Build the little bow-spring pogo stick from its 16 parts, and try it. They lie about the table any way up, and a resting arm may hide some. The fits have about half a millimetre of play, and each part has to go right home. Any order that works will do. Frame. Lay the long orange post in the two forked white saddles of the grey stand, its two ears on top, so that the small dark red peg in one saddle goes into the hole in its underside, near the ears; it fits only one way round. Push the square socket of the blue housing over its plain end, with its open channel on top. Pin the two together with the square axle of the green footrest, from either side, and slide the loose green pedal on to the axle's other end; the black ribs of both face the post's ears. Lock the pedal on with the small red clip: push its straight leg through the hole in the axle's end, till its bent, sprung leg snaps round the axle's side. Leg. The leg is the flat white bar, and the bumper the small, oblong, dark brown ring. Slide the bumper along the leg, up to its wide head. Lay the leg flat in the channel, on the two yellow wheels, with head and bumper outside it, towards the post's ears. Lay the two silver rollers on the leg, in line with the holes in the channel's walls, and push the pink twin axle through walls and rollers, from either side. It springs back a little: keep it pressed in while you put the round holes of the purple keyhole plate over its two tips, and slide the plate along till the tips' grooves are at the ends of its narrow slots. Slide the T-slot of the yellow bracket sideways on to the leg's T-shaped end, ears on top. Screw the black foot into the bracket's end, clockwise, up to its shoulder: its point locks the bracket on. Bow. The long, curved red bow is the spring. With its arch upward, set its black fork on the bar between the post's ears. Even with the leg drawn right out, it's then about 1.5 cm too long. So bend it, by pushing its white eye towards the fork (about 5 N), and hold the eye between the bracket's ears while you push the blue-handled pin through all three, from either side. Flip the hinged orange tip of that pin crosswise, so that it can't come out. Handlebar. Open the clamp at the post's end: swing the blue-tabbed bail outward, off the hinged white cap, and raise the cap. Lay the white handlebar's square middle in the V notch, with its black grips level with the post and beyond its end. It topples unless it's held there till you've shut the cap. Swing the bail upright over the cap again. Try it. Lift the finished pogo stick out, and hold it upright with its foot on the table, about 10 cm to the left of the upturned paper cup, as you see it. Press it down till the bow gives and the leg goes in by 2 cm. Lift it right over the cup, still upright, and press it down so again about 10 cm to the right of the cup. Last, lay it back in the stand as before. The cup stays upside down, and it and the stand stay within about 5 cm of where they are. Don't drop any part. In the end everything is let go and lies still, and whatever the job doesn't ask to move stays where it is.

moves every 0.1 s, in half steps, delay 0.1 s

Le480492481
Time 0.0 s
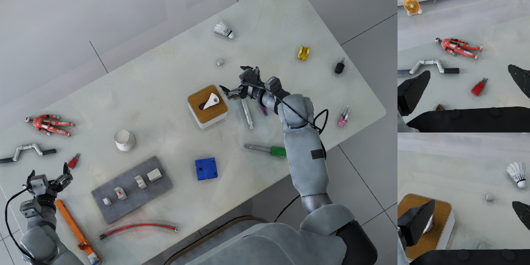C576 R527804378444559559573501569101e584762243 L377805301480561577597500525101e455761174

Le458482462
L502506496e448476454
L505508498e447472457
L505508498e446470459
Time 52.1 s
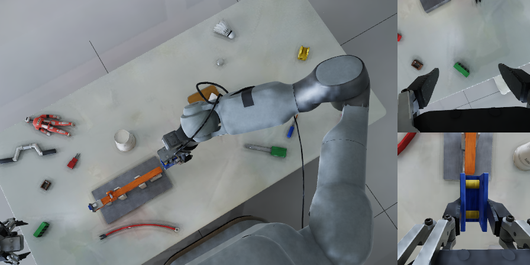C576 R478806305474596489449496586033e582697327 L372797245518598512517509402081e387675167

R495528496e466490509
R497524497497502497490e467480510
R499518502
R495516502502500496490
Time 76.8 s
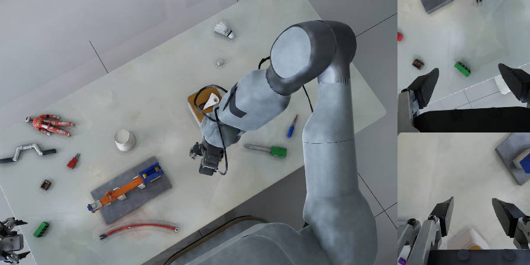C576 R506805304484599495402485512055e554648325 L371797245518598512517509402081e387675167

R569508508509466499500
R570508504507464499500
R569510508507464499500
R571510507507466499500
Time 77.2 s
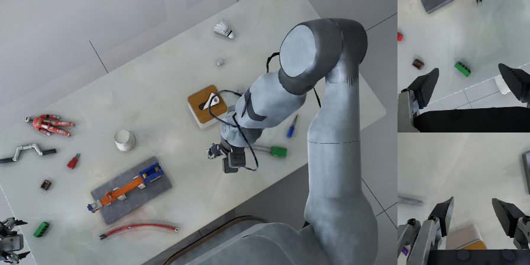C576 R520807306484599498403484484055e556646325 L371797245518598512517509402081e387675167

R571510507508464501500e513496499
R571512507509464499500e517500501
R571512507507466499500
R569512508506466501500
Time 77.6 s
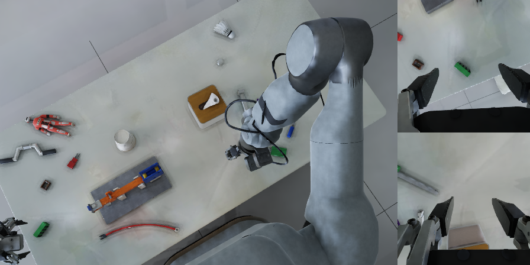C576 R533809308484599499411485457055e558645325 L371797245518598512517509402081e387675167

R571512511509466499500
R572514509509466499500e528510506
R573516503507464499500e541516507
R571516507509466499500
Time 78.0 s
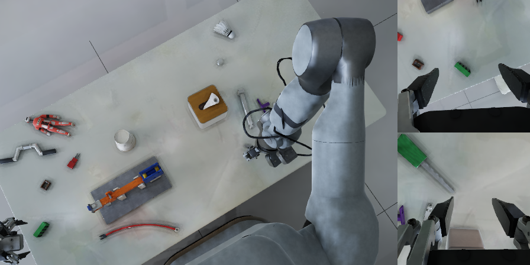C576 R547811310483598501427488433055e561647325 L371797245518598512517509402081e387675167

R568516510509466499500
R571518507507466499500e536520507
R572520509509466499500e552522505
R571522511509468499500
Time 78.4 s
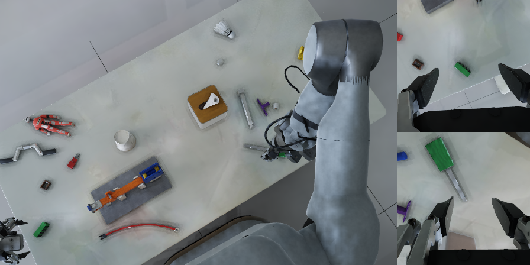C576 R560814313481598504448493415055e569650326 L371797245518598512517509402081e387675167

R568522510507468499500
R558520512507474499500e619518482
R540516513506480501500e598514479
R519520512506488502500
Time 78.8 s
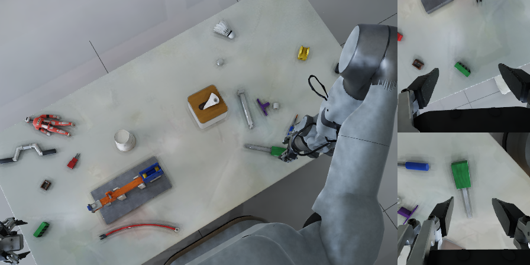C576 R573819313481598503467497406055e585654324 L371797245518598512517509402081e387675167

R505522513504492502500
R504522506502492501500e538524492
R502520505502494501500e552520485
R499516506501498503500
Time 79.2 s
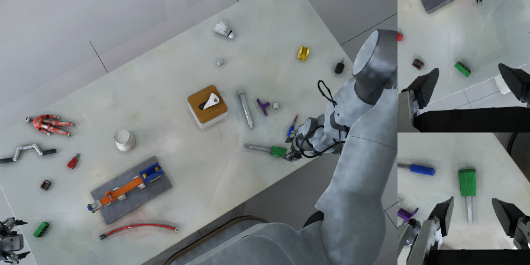C576 R575823314481598504472499404055e594658323 L371797245518598512517509402081e387675167

R497514507501496503500
R500514504502494501500e536518487
R499514502e547518481
R496510505501500503500
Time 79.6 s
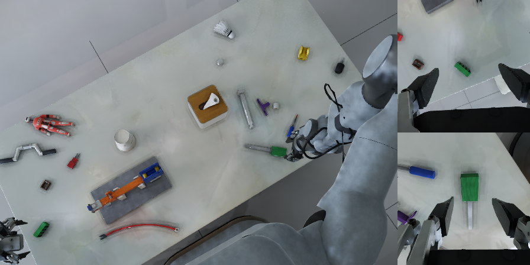C576 R576826315480598504476499403055e599661321 L371797245518598512517509402081e387675167

R493504506
R495502502e511504494
R495500502e511502496
R495500502
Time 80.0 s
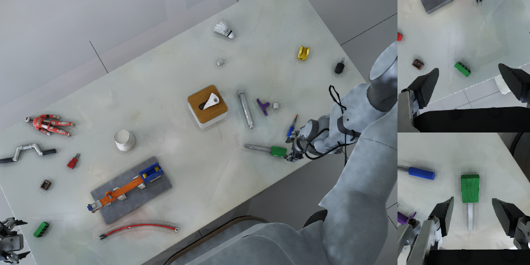C576 R576826315480598504476499403055e602662320 L371797245518598512517509402081e387675167

R494500504
R494500504
R494500504
R494500504
R497500503
hold
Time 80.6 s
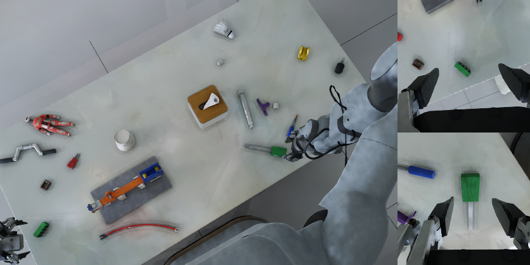C576 R576826315479598505476500403055e602663320 L371797245518598512517509402081e387675167

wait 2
R488522503500496500500
R481542505
R478544506500496500500e506548502
R486528503e518532495
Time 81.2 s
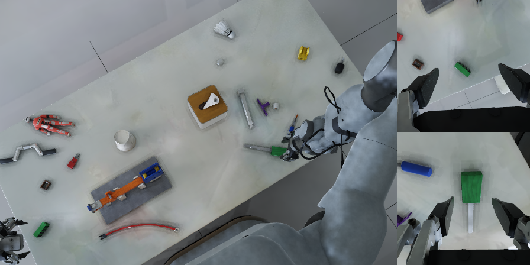C576 R573832316479598504479500402055e602668321 L371797245518598512517509402081e387675167

R490522502
R490522502
R493522501499498502500
R492516503
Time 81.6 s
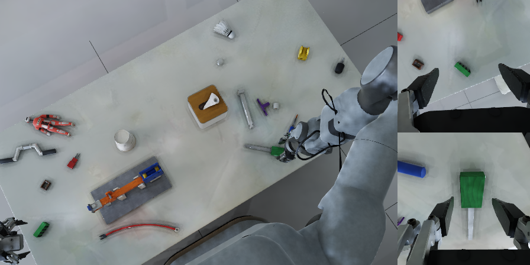C576 R571837316479598504479499402055e602673321 L371797245518598512517509402081e387675167

R495516502
R493514501e502516501
R493514501e503516499
R496514500
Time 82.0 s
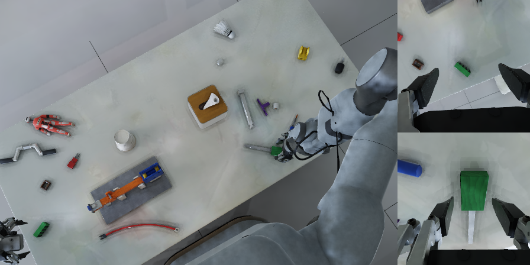C576 R571839317478598504479499402055e602676322 L371797245518598512517509402081e387675167

R498510499
R497506501500500500460
R495502502500500500460
R495500502500500500460
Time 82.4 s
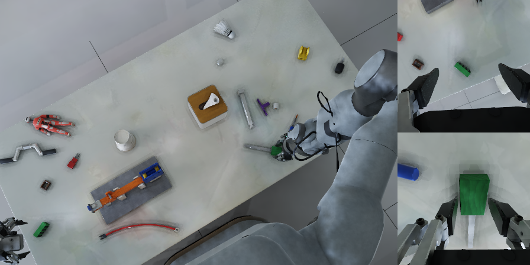C576 R571841317479598504479499402032e602678322 L371797245518598512517509402081e387675167

R495500496500500500469
R495500496500500500469
R497500497500500500469
hold
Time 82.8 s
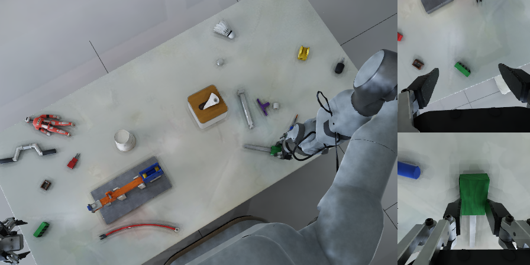C576 R571841317479598504479500402032e601678322 L371797245518598512517509402081e387675167

hold
R497500497
R497500497
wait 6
R492474494497502503490 L527506507507498505490
R483448488491504505490 L556512516513498510490
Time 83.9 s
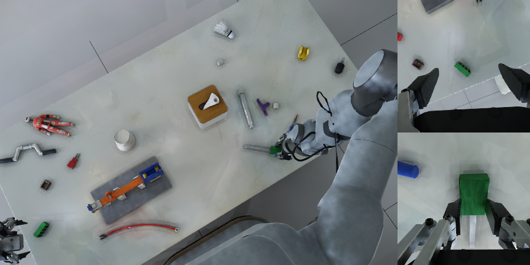C576 R569839316478598503479498402032e602676321 L372798246515598514518511402079e388675165

R483436488491504507490 L578512516516498509492
R471454481489508510490 L582512518514498508500
R461472470484510513490 L583516514514500508500
R458480467481510514490e526502485 L583516514512500507500
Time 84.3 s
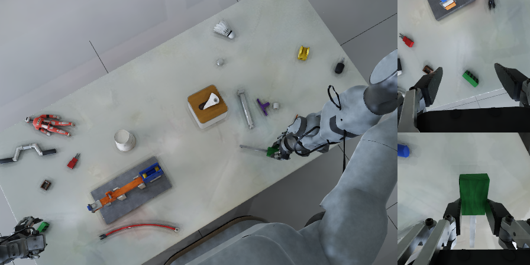C576 R563830311472596494474487404032e607670318 L385800251506596526519524405071e391676157

R450482474482512516490e523506486 L583516510511500505500
R449484476482512516490 L581514513514500504500
R454488476483510514490 L578516510513500506500
R455490474483510514490 L579516508512500503500
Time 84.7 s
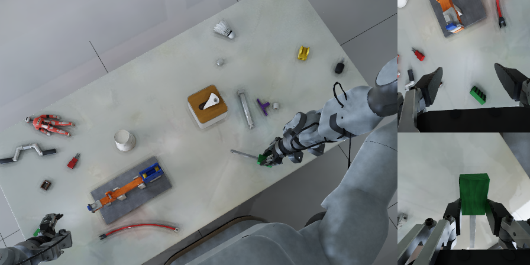C576 R553826304461591484469471409032e609671317 L399802254500594535518535408071e392677155

R453490473483512514490 L583516510513502501500
R455490474483512514490 L578518510512502503500
R455492474483510514490 L580518511513502501500
R455494474481510514490 L583518510513502501500
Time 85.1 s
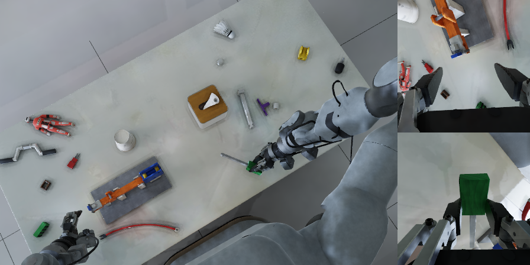C576 R543824298450583476466455417032e609674318 L413805258497589545517545412071e391678158

R455492474483510514490 L580518506513502501500
R455492474483510514490 L582518507513504499500e488524532
R454494469480510515490 L580518506514504497500e490532533
R455496474483510514490 L576516511515502496500
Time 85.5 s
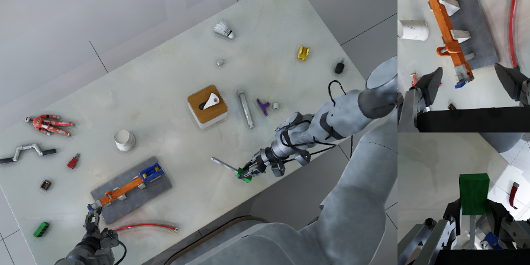C576 R533822291439573469466440427032e607680319 L428808261497583555516555418071e388681166

R456496475483510514490 L576518511517502496500
R454494471480510515490 L577518509517504496500
R455496472483510514490 L577522503514504497500
R455498472483510514490 L571522507519504497500
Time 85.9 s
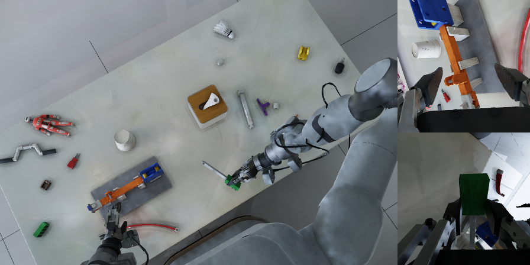C576 R523820285429561465468428439032e604687320 L442809265499575567515566426071e386690176

R454496471481510514490 L575520508519506495500
R455498474481510514490 L567522507519504495500e511568524
R451498472480510515490 L568518510522504494500e518574519
R450498470480512515490e488556493 L568520510522504494500
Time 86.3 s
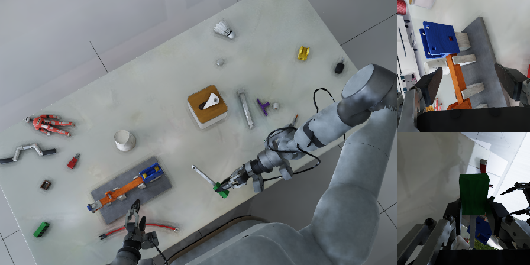C576 R513819279421547462472416453032e600696320 L457812268504562578515577438071e388703183

R457500473484510513490e491548490 L558520508519504495500
R454500471483510514490 L528514501509502499500
R443498471479512517490 L505508498
R458500475484510513490
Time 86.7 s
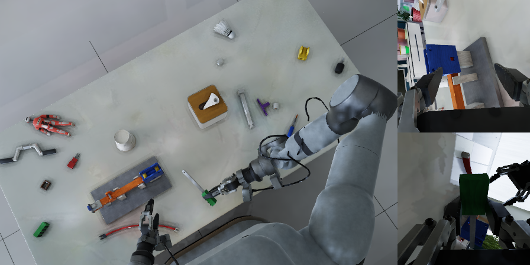C576 R502818273413532463479407469032e596707318 L464814269506555583515582444071e391712186

R458502475484510513490 Le502500486
R446500473479512517490 Le503500484
R457502473483508514490 L496502498
R461506479484510511490
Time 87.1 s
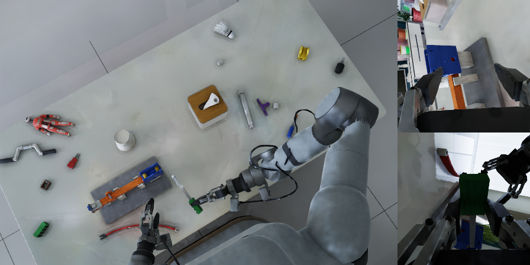C576 R492817267408518466487402483032e591719315 L464814269506555583515582445071e391712185

R455506483484512513490
R455504474484508513490
R479506489491504507490
R482510501496504505490
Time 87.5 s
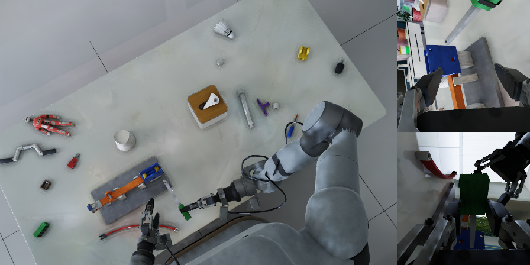C576 R484817263405508470494400494032e586728311 L464814269506555583515582445071e391712185

R479514508496504505490
R477514503493504506490
R484514506496504505490 Le501498487
R488512503 Le502500486
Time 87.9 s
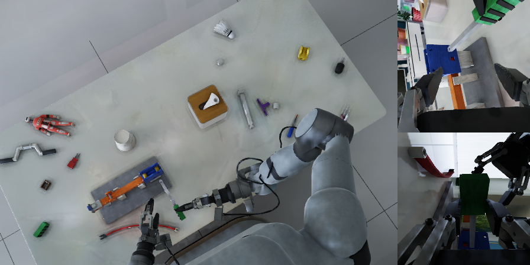C576 R480819263404503473497400498032e583733308 L464814269506555583515582445071e391712184

R489510504497502501490
R488508503497502503490
R488508502497502503490
R489506504
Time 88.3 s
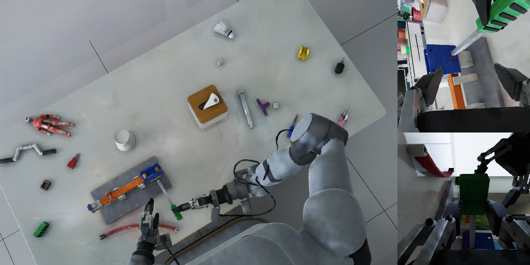C576 R478821263403501474499400501032e581736306 L464814269506555583515582445071e391713183

R496504505
R498502504e505506493
hold
R503502503
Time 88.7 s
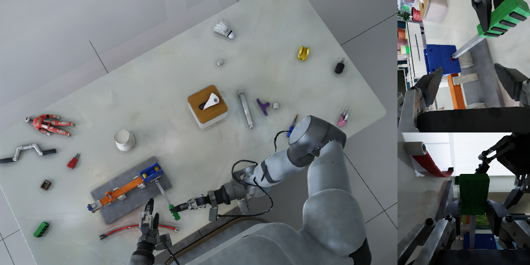C576 R476821263403500474499400501032e580737305 L464814269506555583515582444071e391713183

R505502504
R505502504
hold
hold
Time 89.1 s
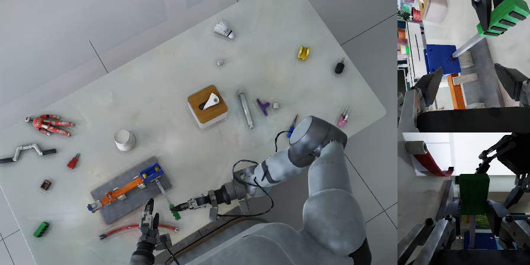C576 R477822264403501474499400501032e581737304 L464814269506555583515582444071e391713183

hold
R497498501497502501490
R493498501
R491498501496502498490
R488496502
R491496505
